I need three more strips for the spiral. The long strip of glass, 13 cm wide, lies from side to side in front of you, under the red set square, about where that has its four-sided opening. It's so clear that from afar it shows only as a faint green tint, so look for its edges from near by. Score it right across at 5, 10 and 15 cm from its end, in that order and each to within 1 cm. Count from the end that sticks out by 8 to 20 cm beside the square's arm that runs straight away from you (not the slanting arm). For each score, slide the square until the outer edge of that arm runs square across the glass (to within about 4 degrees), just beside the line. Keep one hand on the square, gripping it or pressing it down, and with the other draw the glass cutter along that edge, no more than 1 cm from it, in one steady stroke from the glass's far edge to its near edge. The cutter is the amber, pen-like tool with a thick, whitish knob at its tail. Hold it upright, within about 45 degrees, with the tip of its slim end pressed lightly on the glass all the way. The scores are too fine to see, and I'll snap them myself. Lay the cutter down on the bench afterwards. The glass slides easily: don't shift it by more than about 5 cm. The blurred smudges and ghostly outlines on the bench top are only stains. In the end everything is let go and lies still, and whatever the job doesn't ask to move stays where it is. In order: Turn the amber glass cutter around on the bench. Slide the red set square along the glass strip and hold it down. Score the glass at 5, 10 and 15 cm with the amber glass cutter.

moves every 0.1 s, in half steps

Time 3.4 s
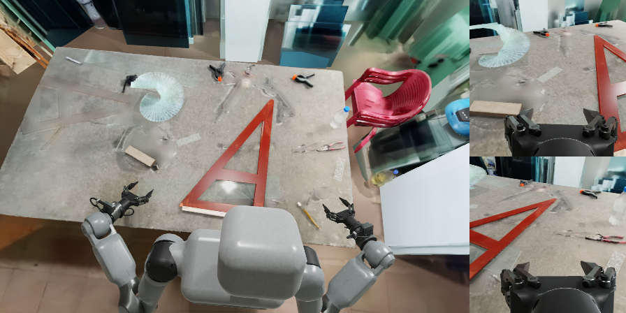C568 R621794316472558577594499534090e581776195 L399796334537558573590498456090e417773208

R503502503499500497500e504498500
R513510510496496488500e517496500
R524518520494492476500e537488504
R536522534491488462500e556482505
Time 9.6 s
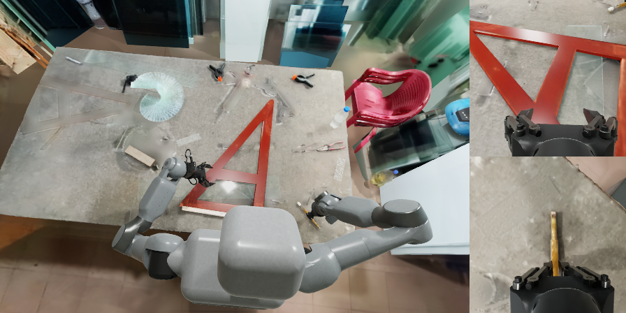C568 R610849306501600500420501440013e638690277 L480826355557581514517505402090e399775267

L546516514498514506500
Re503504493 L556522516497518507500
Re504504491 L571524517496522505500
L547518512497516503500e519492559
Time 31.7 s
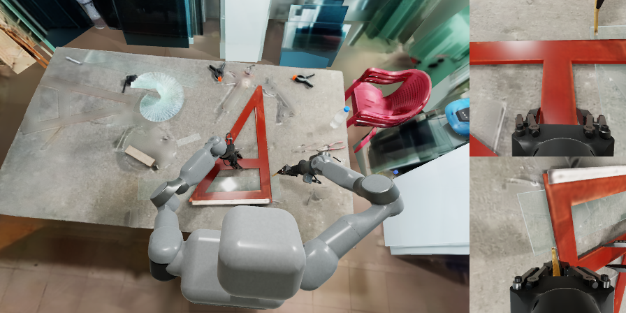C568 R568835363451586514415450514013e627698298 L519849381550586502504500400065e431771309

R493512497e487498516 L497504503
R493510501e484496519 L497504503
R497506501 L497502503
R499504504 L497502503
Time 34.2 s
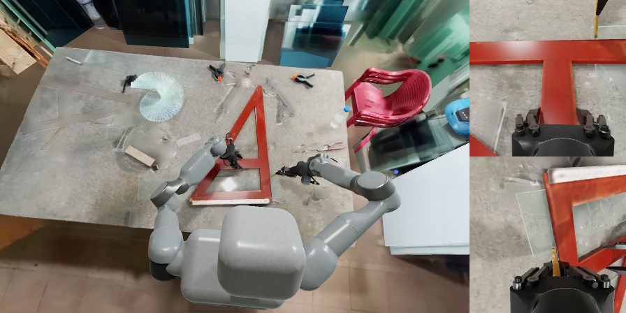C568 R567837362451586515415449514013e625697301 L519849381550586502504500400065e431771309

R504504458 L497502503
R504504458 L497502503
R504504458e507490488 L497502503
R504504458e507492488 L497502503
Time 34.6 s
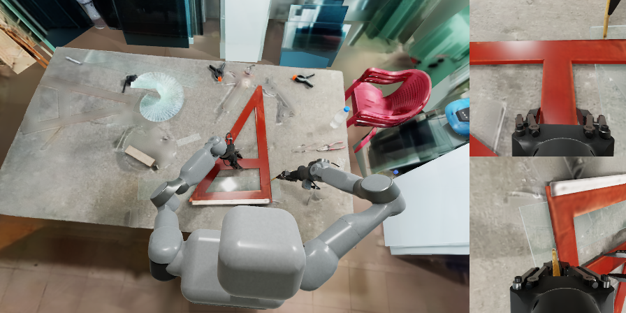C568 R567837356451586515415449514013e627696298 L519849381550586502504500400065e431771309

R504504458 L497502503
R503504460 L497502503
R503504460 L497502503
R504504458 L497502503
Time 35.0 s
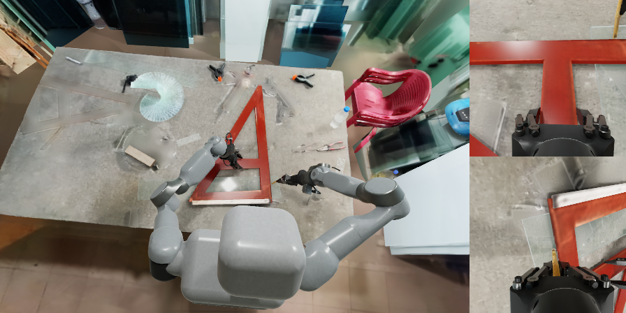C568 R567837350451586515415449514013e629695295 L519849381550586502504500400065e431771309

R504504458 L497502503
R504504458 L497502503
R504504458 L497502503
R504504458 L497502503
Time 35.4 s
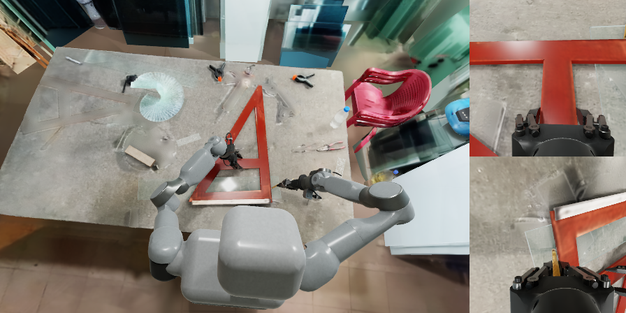C568 R567837344451586515415449513013e632694291 L519849381550586502504500400065e431771309

R506504459 L497502503
R506504459 L497502503
R505504461 L497502503
R503504460 L497502503
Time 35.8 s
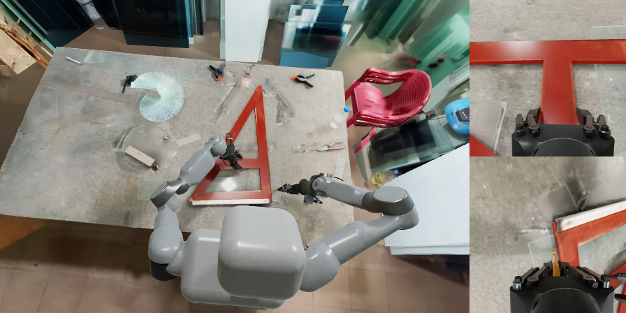C568 R567837338451586515415449513013e634694287 L519849381550586502504500400065e431771309

R503504460 L497502503
R504504458 L497502503
R505504461 L497502503
R505504461 L497502503
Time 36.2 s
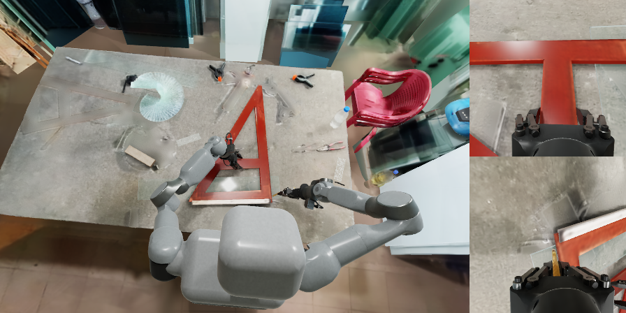C568 R568837332451586515415449513013e636694283 L519849381550586502504500400065e431771309

R505504461 L497502503
R503498467 L497502503
R502490473 L497502503
R500480489 L497502503
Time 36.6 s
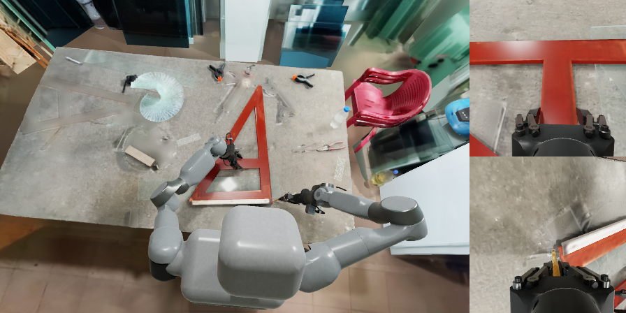C568 R568837325452587513414450514013e637693279 L519849381550586502504500400065e431771309

R498472510 L497502503
R492480531 L497496503
R486490546 L497490503
R478494565 L486492503
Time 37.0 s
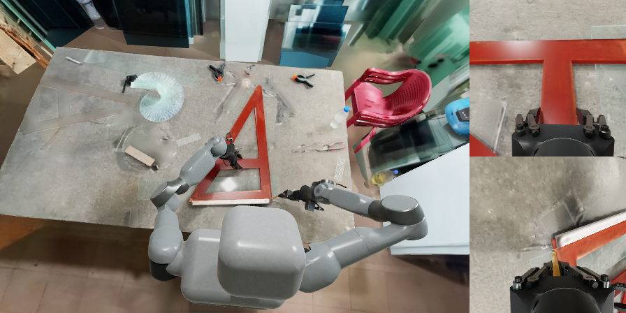C568 R567835331451586514415450515013e636692281 L518849381550587502504500400065e431771309

R475496574 L477492504
R477496564 L477492504
R477498564 L478492502
R473498569 L475492503
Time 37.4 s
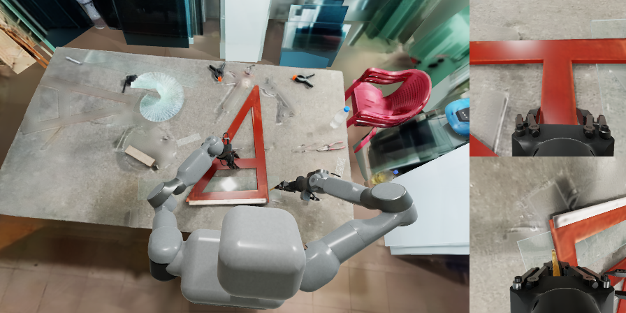C568 R563835343452586514415450515013e631692291 L513849381549587502504500400065e428771308

R474496571 L473492502
R476496561 L477492504
R478496554 L480492503
R481496548 L484492502
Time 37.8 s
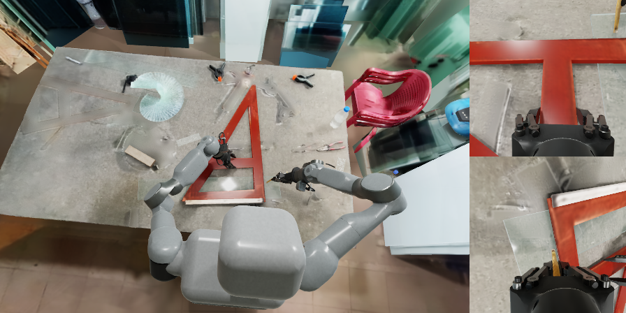C568 R559835353452587514415450515013e626693299 L508849382549587502504500400065e425770307

R484496541 L487492501
R489496528 L494492500
R490494524 L493492501
R491494522 L491492501
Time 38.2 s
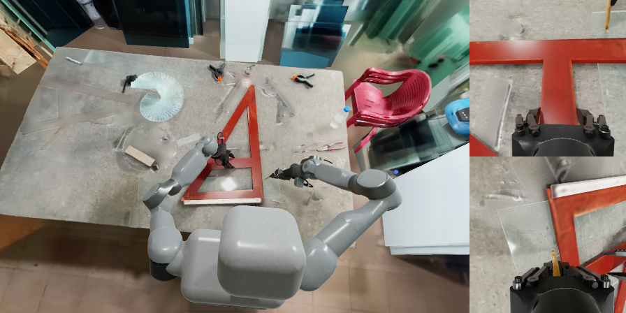C568 R557835357452587513414450514013e623694302 L506849382549587502504500400065e424770307

R490494524 L491492501
R490494520 L493492501
R491494518 L496492500
R494494515 L497492501
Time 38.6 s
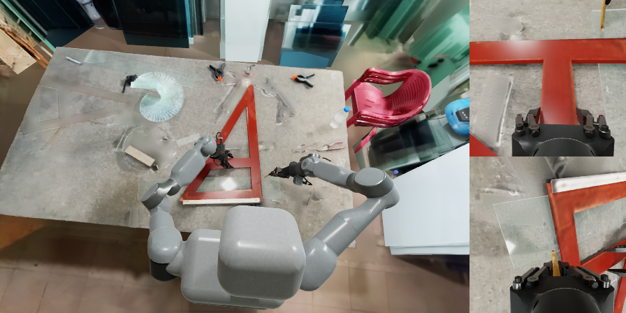C568 R556835360452587513414450514013e622694303 L505849382549587502504500400065e423770306

R496496511 L500494500
R494494509 L500496500
R495494507 L500498500
R494494509 L500500500e507508494
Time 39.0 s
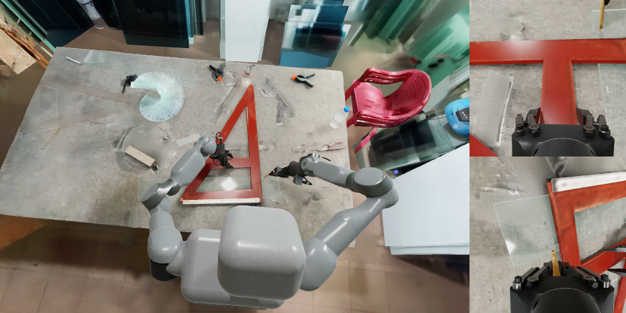C568 R556835360452587513414450514013e622694304 L505849382549587502504500400065e423770306

R494494509 L500502500e507510492
R498496506 L500504500
R500498504
hold
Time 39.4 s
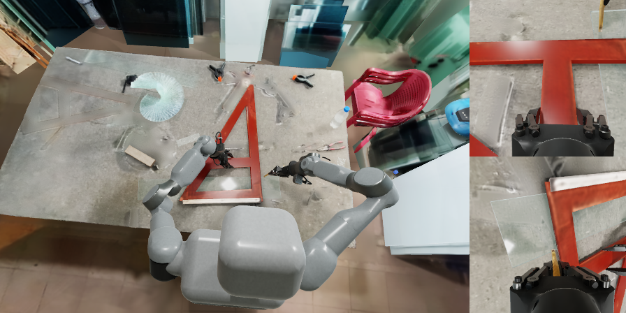C568 R556834361451586514415450514013e622694304 L505849382550587502504501400065e424771306

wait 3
L499502497
hold
L499502497
L499502497
L499502497
L499502497
L499502497
L499502497
R493504495 L499502497
R488510491 L499502497
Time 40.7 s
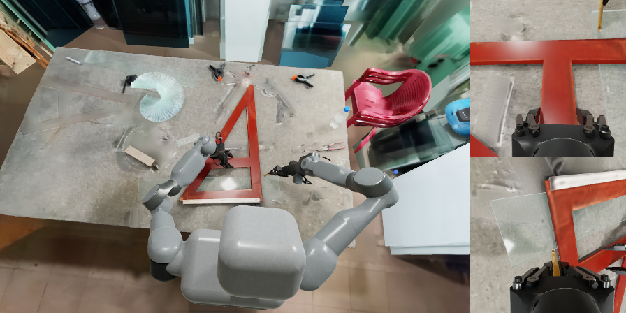C568 R556835361451586514415450514013e622695304 L505849382550587502504501400065e424771306

R486514492 L499502497
R486516497 L499502497
R491514501 L499502497
R497512503
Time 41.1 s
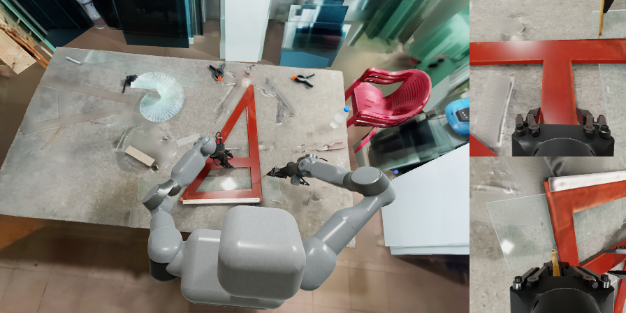C568 R554837360451586514415449514013e621696305 L505849382550587502504501400065e424771306

R500508500 L499502497
R502506494 L499502497
R502506484 L499502497
R503504475
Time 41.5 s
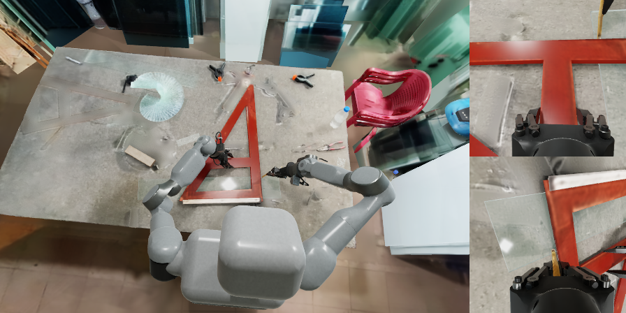C568 R553837360451586515415449514013e621697305 L505849382550587502504501400065e424771306

R503504465
R505504461
R506504459
R506504459
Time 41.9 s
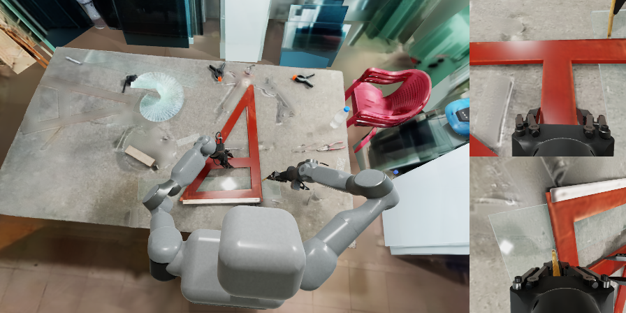C568 R553837355451586515415449514013e623696302 L505849382550587502504501400065e424771306

R506504459
R506504459
R506504459
R506506459
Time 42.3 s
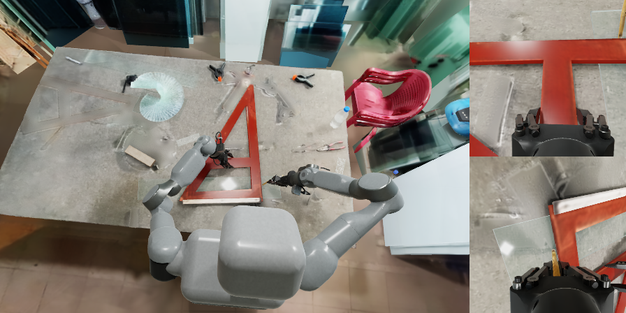C568 R554837349451586515415449514013e626695299 L505849382550587502504501400065e424771306

R506506459
R504504457
R505504455
R504506457 Le507508494
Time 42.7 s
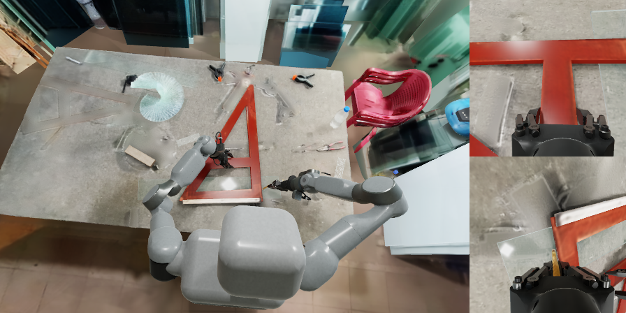C568 R554837342451586515415449514013e628695296 L505849382550587502504501400065e424771306

R506506459 Le507508494
R506506457
R505506455
R505506455
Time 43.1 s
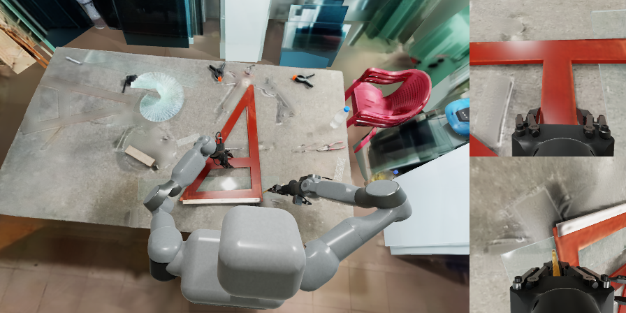C568 R554837337451586515415449513013e630695293 L505849382550587502504501400065e424772305

R506506453
R505506455
R505506455
R506506453
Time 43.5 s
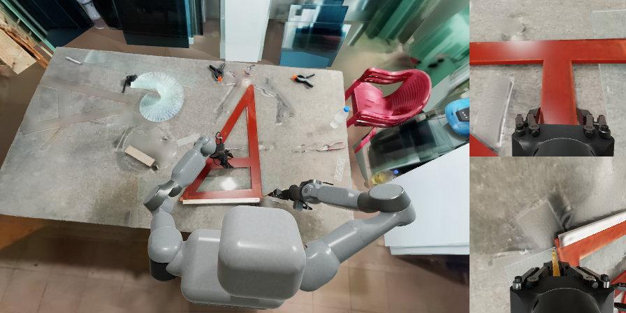C568 R554837331451586516415449513013e632694290 L505849382550587502504501400065e424772305

R507498462
R506492470
R503482486
R500476500
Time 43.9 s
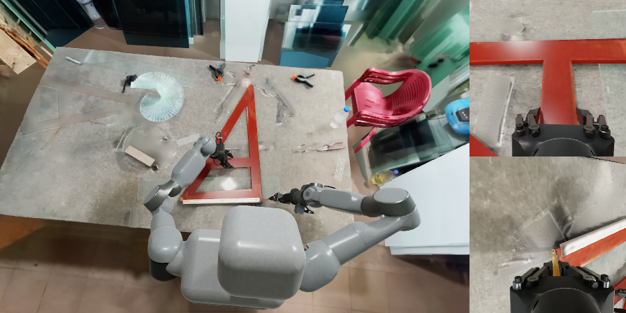C568 R555836326451586514415450514013e634693287 L505849382550587502504501400065e424772305

R494484521 L499496497
R486494535 L499490497
R480500556 L491492496
R477502564 L482492497
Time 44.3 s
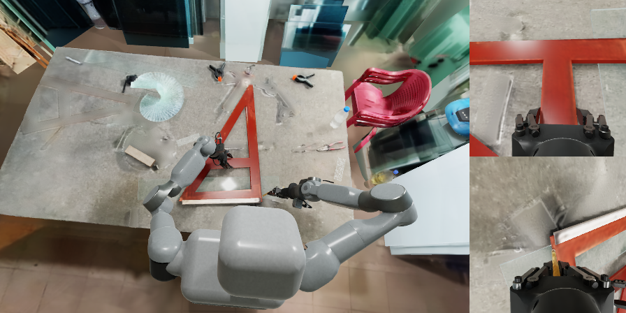C568 R552834334451586514415449515013e631693291 L504849382549587502504500400065e424772305

R481502553 L481492499
R479502552 L479492498
R476502559 L477492497
R477500562 L477492499
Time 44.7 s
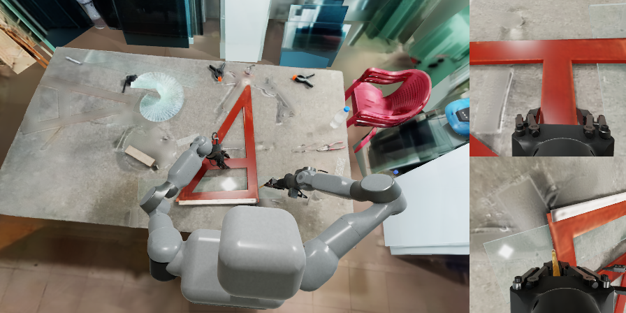C568 R548834346451586514415449515013e626693299 L499849381549587502504500400065e421772303

R479500552 L478492500
R483502543 L481492499
R485500537 L486492499
R488500530 L489492500
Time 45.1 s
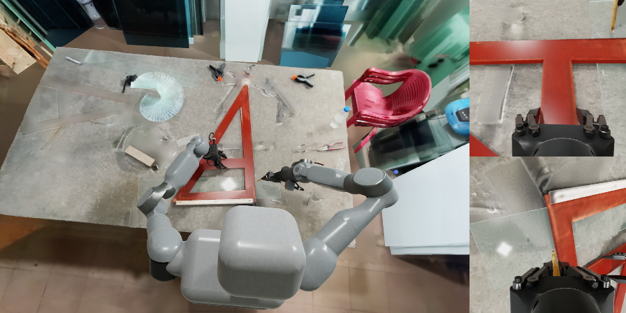C568 R545834354451586514415449514013e621694304 L496849381549587502504500400065e418771302

R490502520 L494492500
R491502516 L493492501
R493502512 L491492501
R494500515 L491492501
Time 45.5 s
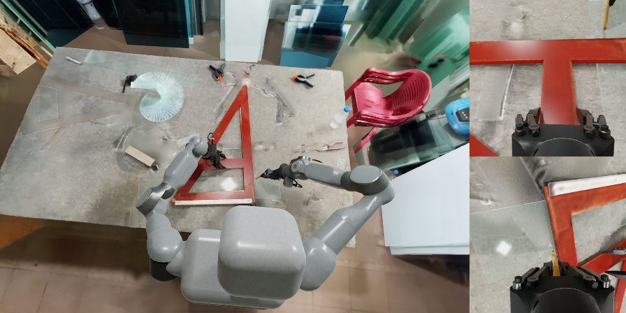C568 R544834357451586514415450514013e619695306 L494849381549587502504500400065e417771302

R496500511 L494494500
R496500511 L496492500
R496500505 L497492501
L497494501
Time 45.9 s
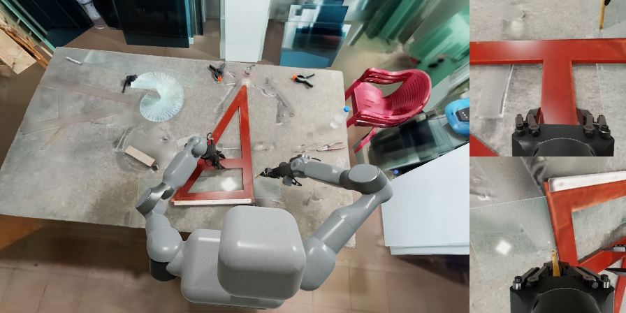C568 R543834359451586514415450514013e618695307 L493849381549587502504500400065e417771302

L500496500
L500498500
L500500500
L500502500
L500504500
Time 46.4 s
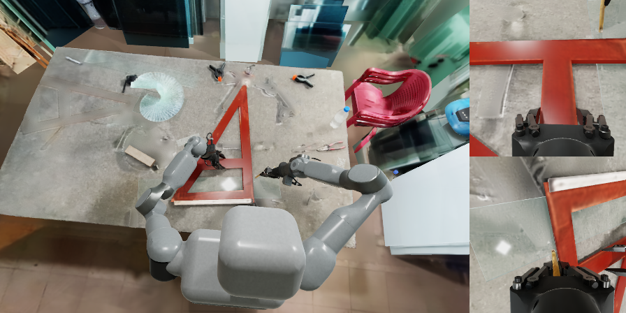C568 R543834359451586514415450514013e618695307 L493849381550587502504500400065e417771302

Le496494505
Le496494505
hold
hold
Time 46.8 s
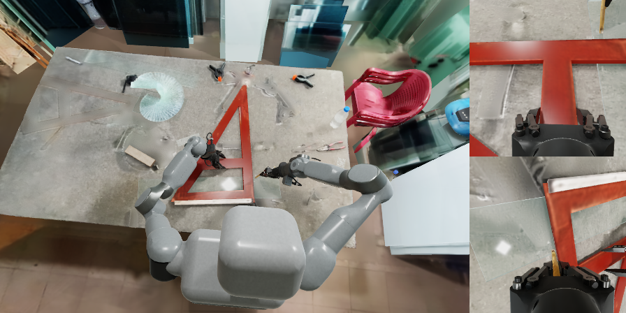C568 R543834359451586514415450514013e618695308 L493849381550586502504501400065e416770302

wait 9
R499506502
R499510504
R495514507
R492514510
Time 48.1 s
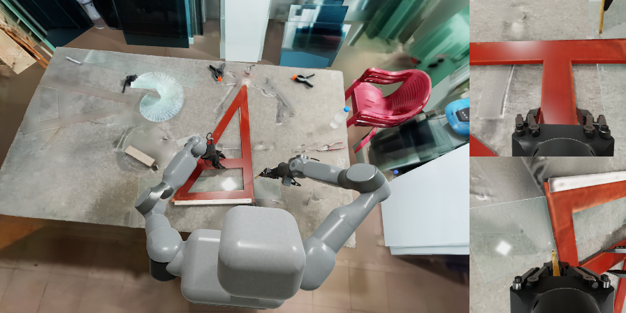C568 R542836359451586514415450514013e617696309 L493849381550586502504501400065e416770302

R493512506
R498510506
R501508503
R505506498
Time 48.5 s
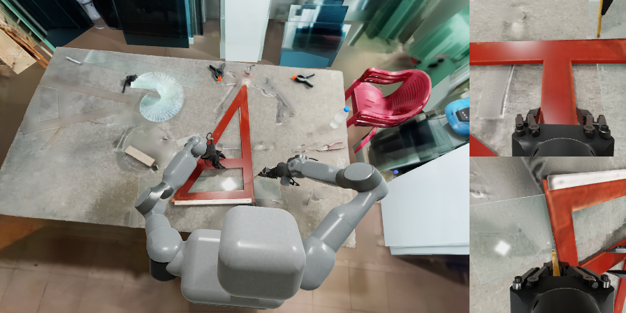C568 R541837360451586514415449514013e617697310 L493849381550586502504501400065e416770302

R505506487
R506506479
R507506466
R508506458
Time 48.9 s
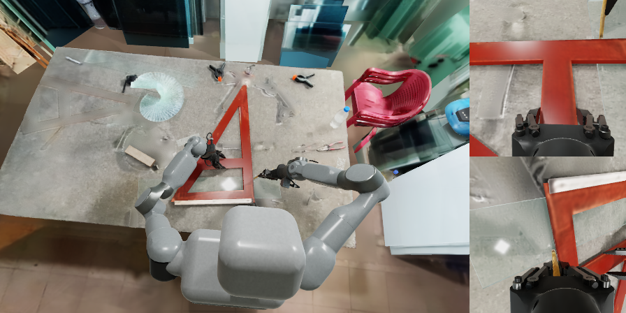C568 R541838357451586515415449514013e618697308 L493849381550586502504501400065e416770302

R507506455
R506506457
R506506457
R507506455
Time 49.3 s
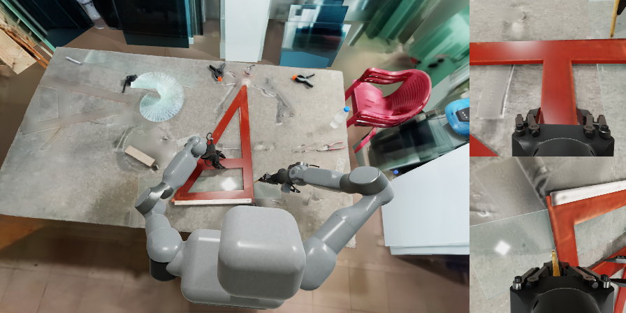C568 R542838351451586516415449514013e620697306 L493849381550586502504501400065e416770302

R507506455
R507506455
R507506455
R507506455
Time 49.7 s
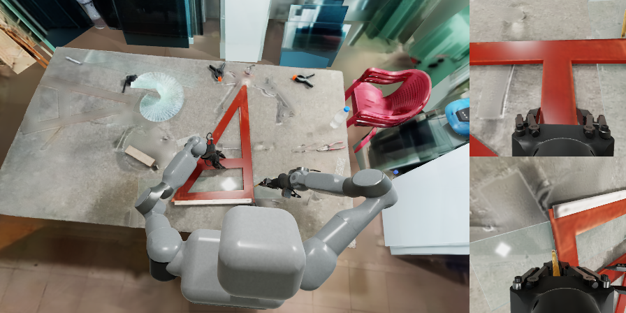C568 R542838345451586516415449514013e622696303 L493849381550586502504501400065e416770302

R507506455
R507506455
R507506455
R507506455
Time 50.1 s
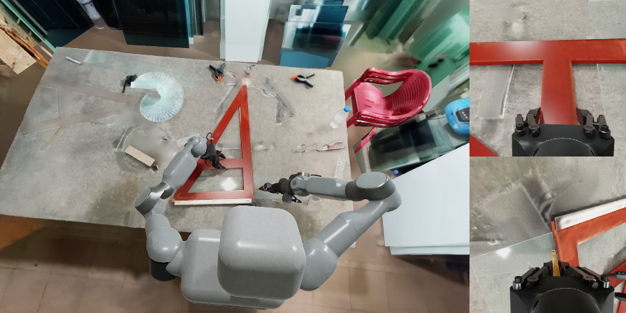C568 R542838339451586516415449514013e625696301 L493849381550586502504501400065e416770302

R507506455
R507506455
R508506454
R508506454
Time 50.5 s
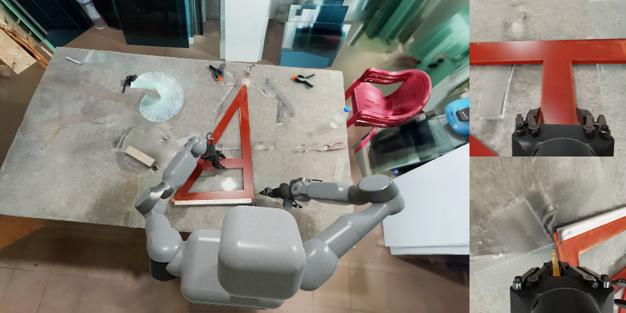C568 R542838333451586516415449513013e627696298 L493849381550586502504501400065e416770302

R507506455
R509504456
R508498464
R507492473
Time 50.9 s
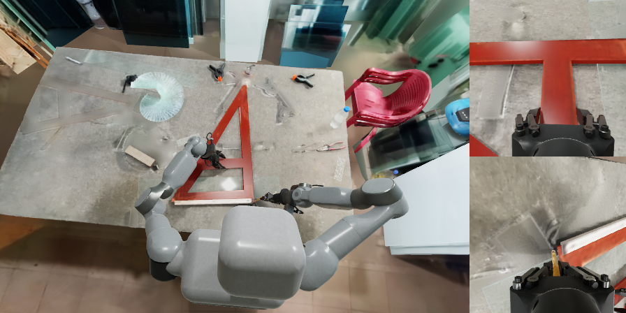C568 R543838326451586514415450514013e629695296 L493849381550586502504501400065e416770302

R503468493
R503452503
R501464509
R501486507
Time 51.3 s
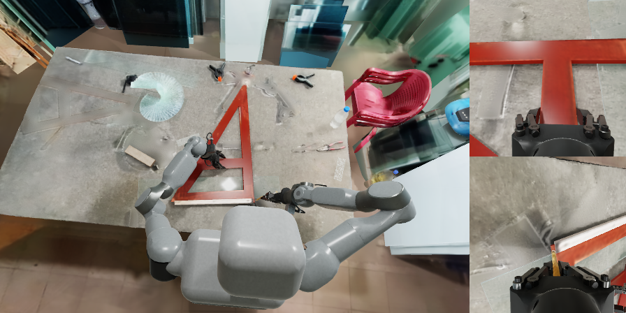C568 R543831326451586514415450514013e630691292 L493849381550586502504501400065e416770302

hold
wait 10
R505500504e501500496
R521500517500508500490e510502485
R543498539501520498490e522506468
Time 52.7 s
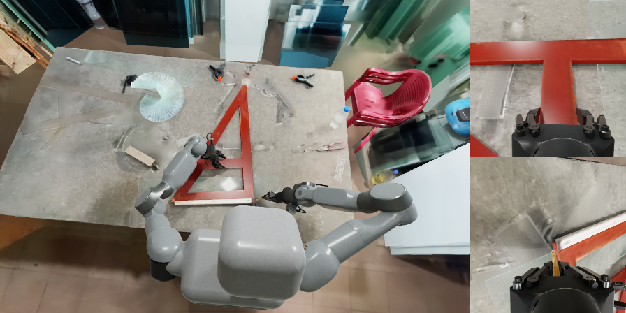C568 R546831327452586515415450518013e632692289 L493849381550586502504501400065e416770302

R567498553499530497490e532510448
R587494563499538497490e538516431
R606492568498548499490e543522414
R620490565497554503490e543530397
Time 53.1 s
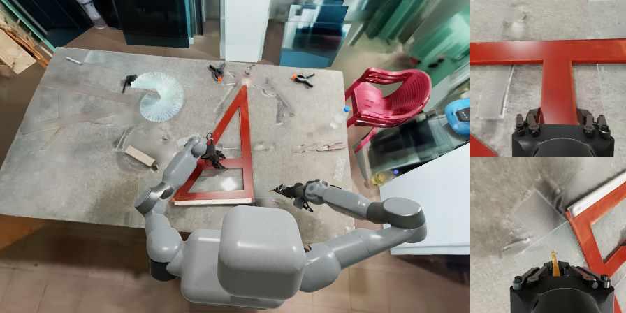C568 R564831338459588525423452542013e639695275 L493849381550586502504501400065e416770302

R637490557496560505490e542538383
R646490543494564510490e534548371
R646492524493568517490e525558361
R645498508492570520490e515570355
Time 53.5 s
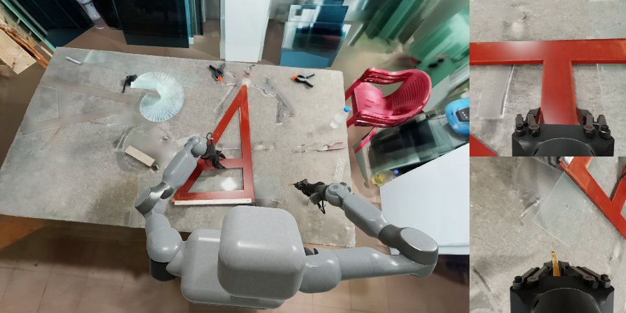C568 R592830344466587536453451573013e645705251 L493849381550586502504501400065e416770302

R633504486489570528490e500582354
R623510467490570535490e483588353
R599516458492568542490e467598357
R580518450494566547490e448606365
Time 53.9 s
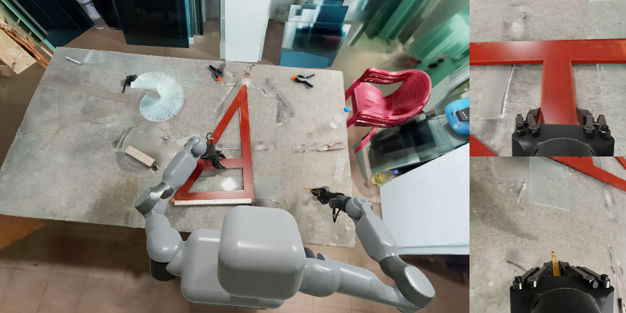C568 R613832336463581545504453588013e641722223 L493849381550586502504501400065e416770302

R560520446497562551490e432610374
R538524442500558554490e418610388
R520526445502554555490e406608402
R503526449506550554490e398604416
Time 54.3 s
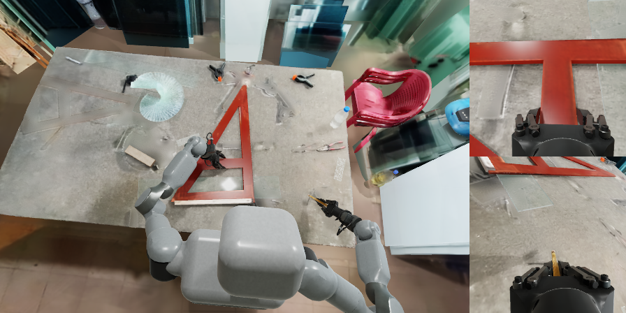C568 R618837325454566560552465578013e626742202 L493849381550586502504501400065e416770302

R489522457509546553490e392598431
R478522457510542551490e389590445
R473516465513538548490e390580458
R471516471513534544490e395570471
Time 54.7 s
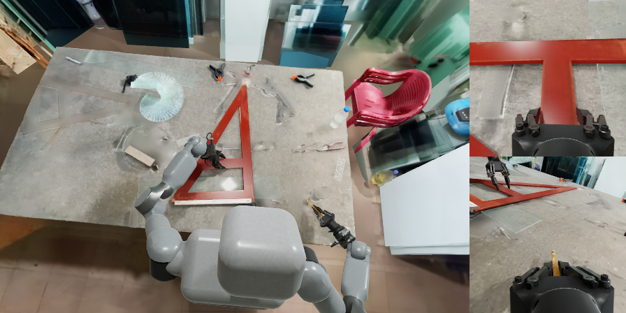C568 R612840317453544576579483559013e605759192 L493849381550586502504501400065e416770302

R470514477512530539490e404558481
R473510483513524533490e416546488
R475510486509520525490e431536494
R484506491506516517490e448524496
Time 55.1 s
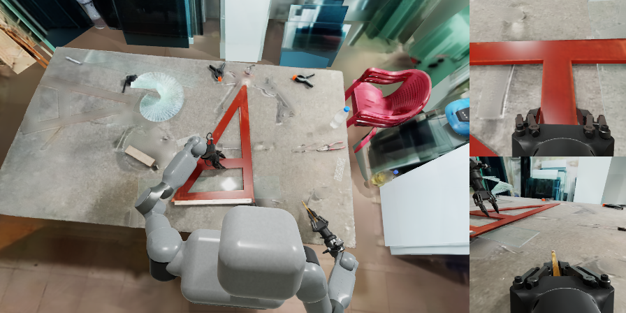C568 R607842314458529586589497545013e591767190 L493849381550586502504501400065e416770302

R491502494504508510490e468514498
R499500497502504505490e489506500
R504500500
hold
